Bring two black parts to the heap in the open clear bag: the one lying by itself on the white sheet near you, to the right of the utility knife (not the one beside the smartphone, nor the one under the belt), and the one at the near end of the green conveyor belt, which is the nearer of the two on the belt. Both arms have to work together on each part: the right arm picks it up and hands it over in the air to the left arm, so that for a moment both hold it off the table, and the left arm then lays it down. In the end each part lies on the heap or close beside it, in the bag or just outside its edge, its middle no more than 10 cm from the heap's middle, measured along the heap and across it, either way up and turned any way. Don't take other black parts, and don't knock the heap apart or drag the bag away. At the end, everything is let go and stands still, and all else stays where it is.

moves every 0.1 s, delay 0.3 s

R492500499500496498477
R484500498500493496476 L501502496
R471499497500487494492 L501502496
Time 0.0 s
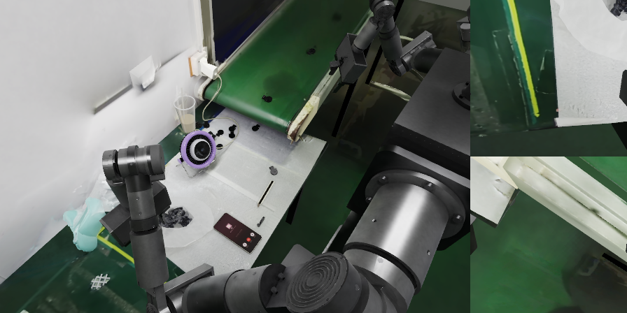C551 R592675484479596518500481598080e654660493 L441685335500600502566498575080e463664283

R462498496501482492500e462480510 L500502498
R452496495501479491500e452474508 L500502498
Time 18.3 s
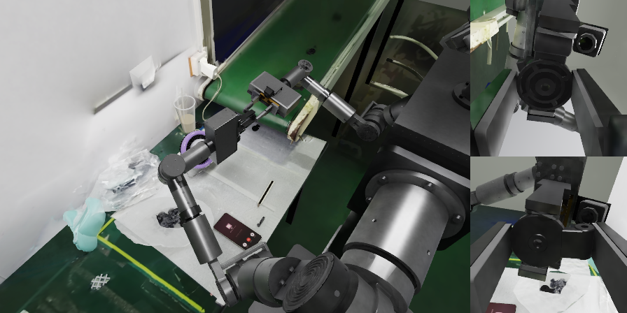C551 R509653416436502424425482563040e617686433 L512653416573499568500400498027e496683301

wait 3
R500500500500500500517
R500500500500500500517
R500500500500500500511
hold
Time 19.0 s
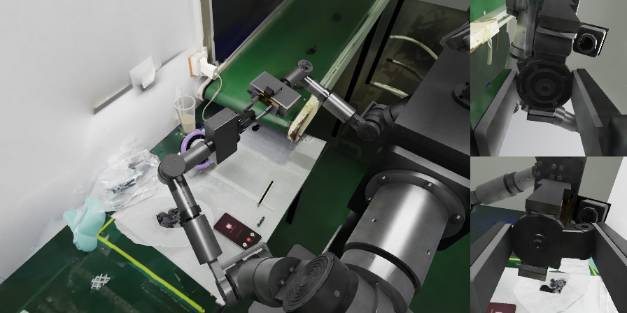C551 R509653416435502424425482563045e617686433 L512653416573499569500400498027e496683301

hold
hold
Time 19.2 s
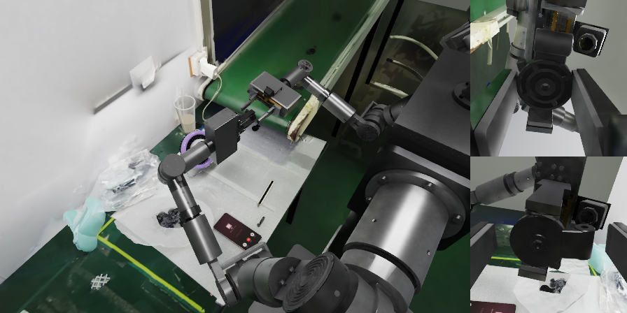C551 R509653416435502424425482563057e617686433 L512653416573499569500400498027e496683301

R503500503 L493502494
R506500506 L486503488
R511500511 L475508481495501507490
R514501515 L468514474491503515490
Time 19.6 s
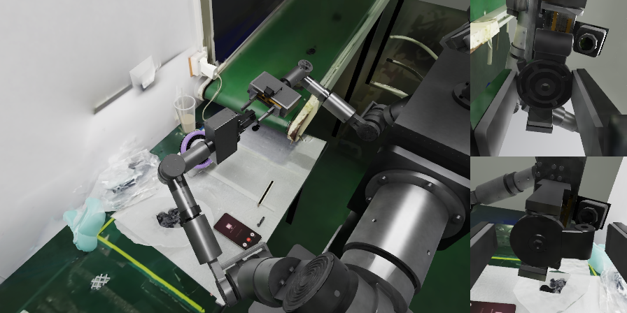C551 R509652416435502424425482563057e617686433 L511653415573499568500400498027e495683300

R517501519 L460518469489504520490
R520501521 L455523467487504522490
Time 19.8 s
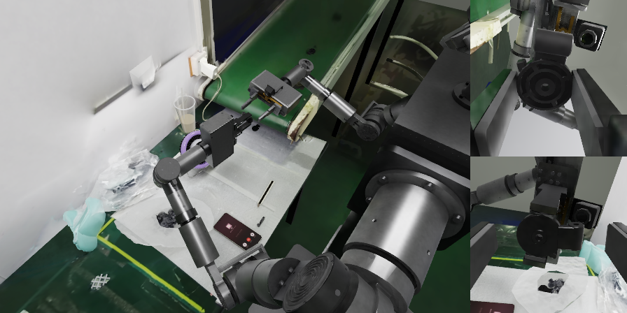C551 R510652417435502424425481563057e617686434 L508655412573501568502400500027e492682298

R517501519 L453526467486505523490
R514501516 L454527468486505523490
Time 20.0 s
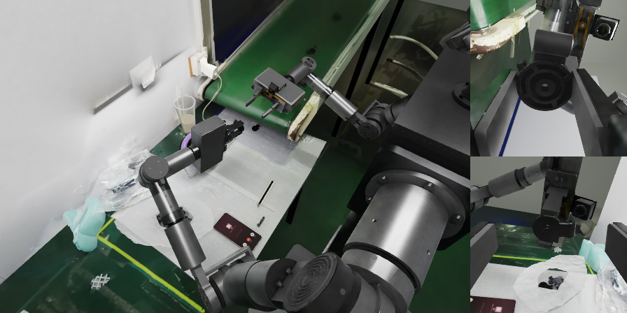C551 R515651421435501424425481563057e620686436 L498659404574520564518402509027e481676295

R510501510 L455528469486505523490
R507501507 L456530469486505522490
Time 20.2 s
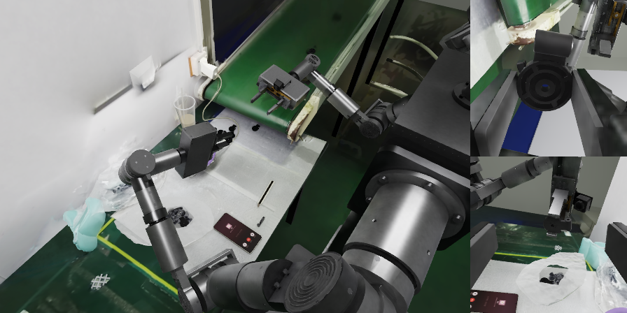C551 R519652425435501424425481563057e622687438 L489666397572539558535408518027e472670292

R503500503 L457531470486505522490
L457532470486505522490
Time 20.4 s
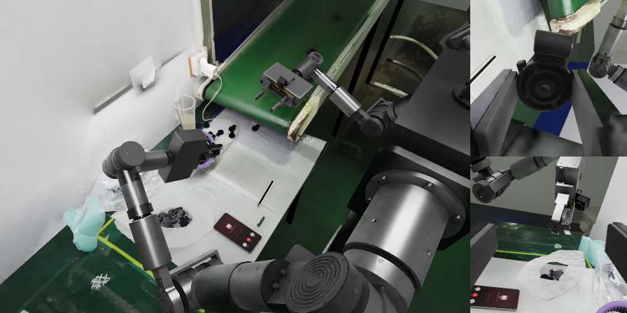C551 R521652428435502424425481564057e623687440 L480672391565557550552418525027e464663290

L458532470487505522490
L459533471487505522490
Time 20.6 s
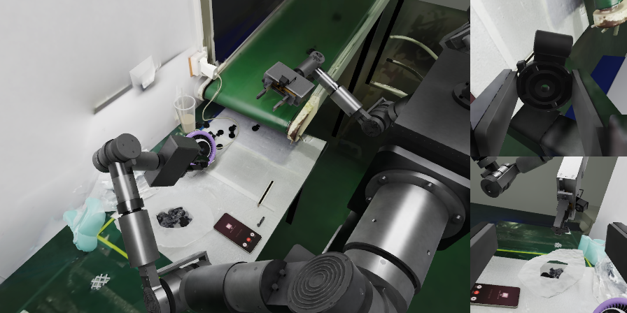C551 R522652428435502424425481564057e624687440 L473677386559568544562427530027e460659289

L461536473486505522490
L462538474486506522490
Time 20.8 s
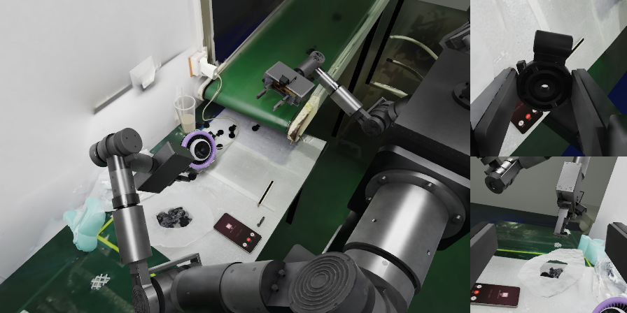C551 R522652429435502424425481564057e624687440 L463685380547581534574442534027e457655287

L469545480486506521490
L474551486485505521490e508510511
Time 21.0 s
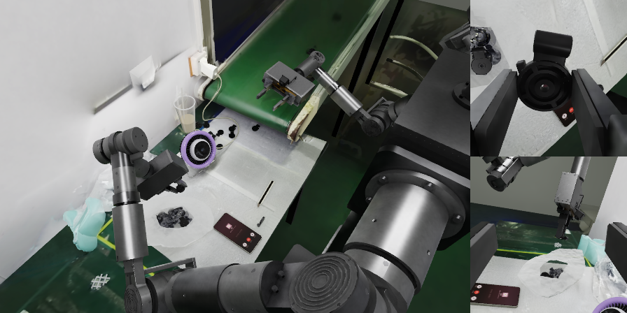C551 R522652429435502424425481564057e624687440 L454693374533591524584460536027e454652286

L485551494490504514490e512515510
L497550501496503506490
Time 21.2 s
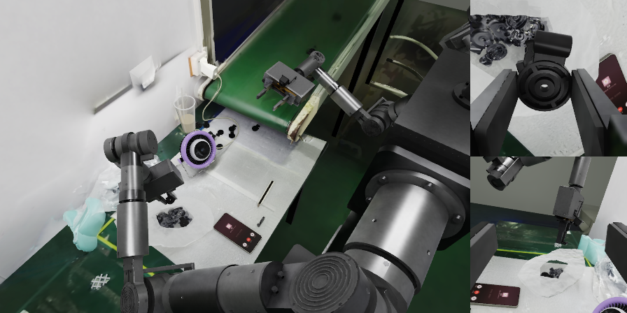C551 R522652429435502424425481564057e624687440 L443703368513599510592484536027e454651287

L500543499498501502490
L501535499
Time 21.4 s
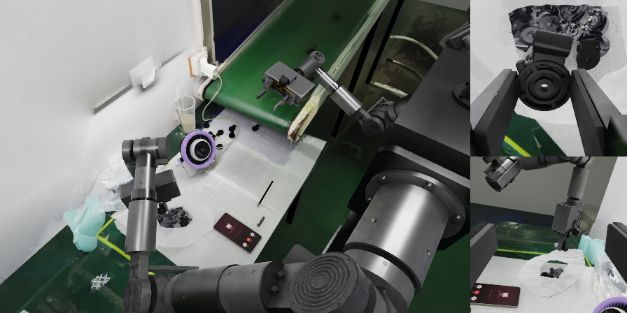C551 R522652429435502424425481564057e624687440 L439712366502600503594497534027e455652288

L502526499
L502520499
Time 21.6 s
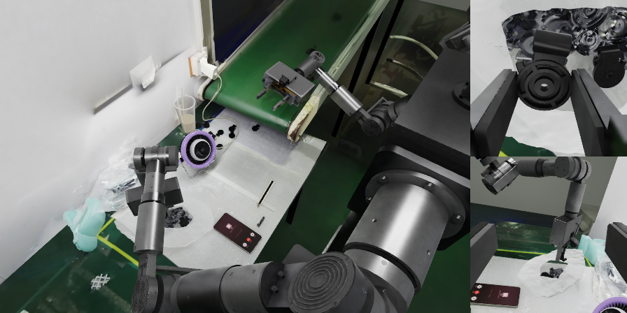C551 R522652429435502424425481564057e624687440 L438722367499600501594501533027e457656289

L501514499
L501509499
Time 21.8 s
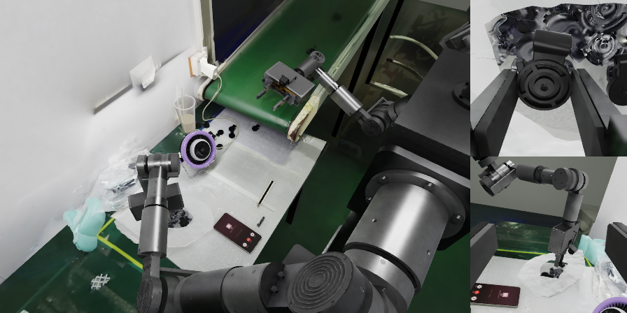C551 R522652429435502424425481564057e624687440 L438728366499600501594501533027e459658289

L501505500
L501503500
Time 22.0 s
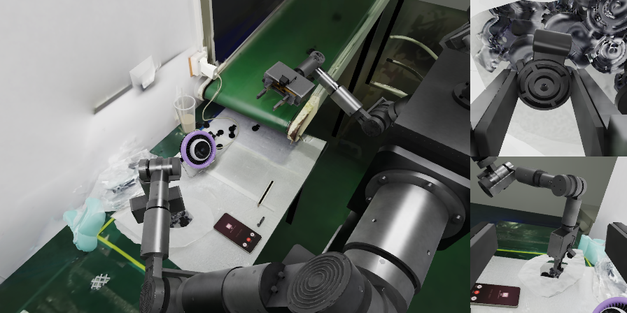C551 R522652429435502424425481564057e624687440 L438733366499600501594501533027e460659289

L500502500500500500514
L500501500500500500510
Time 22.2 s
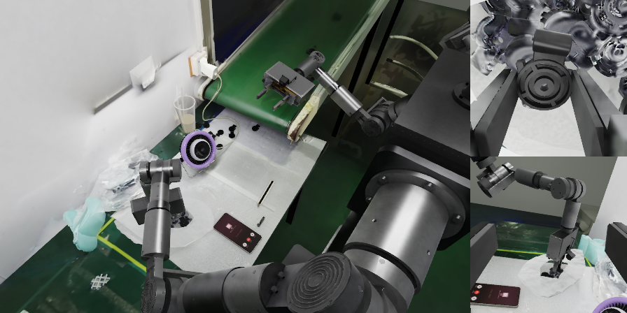C551 R522652429435502424425481564057e624687440 L438734366499600501594501533027e460659289

hold
hold
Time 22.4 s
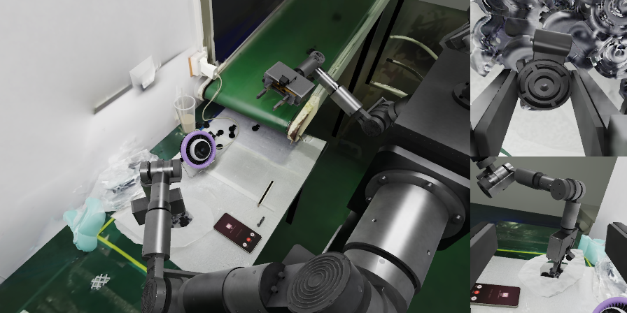C551 R522652429435502424425481564057e624687440 L438734366499600501594501533030e460660289

hold
hold
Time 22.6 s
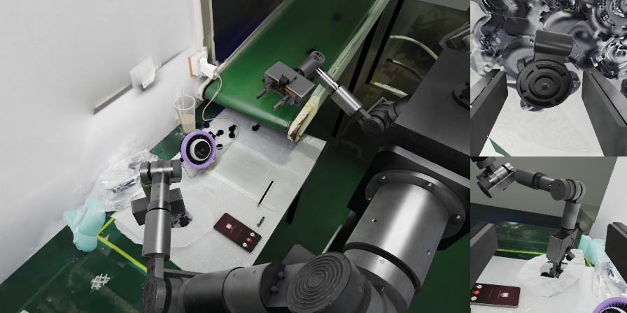C551 R522652429435502424425481564057e624687440 L438734366499600501594501533038e460660289

hold
hold
